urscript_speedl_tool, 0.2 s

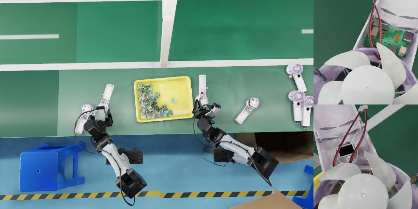R 250 1361 196, -9 39 92, 81 56 -16, 63. L -292 1380 153, -7 60 80, 100 0 8, 63. Camera 1475, 0 99 14, 100 0 0

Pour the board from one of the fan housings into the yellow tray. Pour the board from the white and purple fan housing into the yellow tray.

speedl(in_tool([0.021, 0.117, 0.012, -0.26, -0.12, -0.39]), a=5) # right
rq_move(126) # right
speedl(in_tool([0.000, 0.000, 0.000, 0.00, 0.00, 0.00]), a=5) # left
rq_move(124) # left
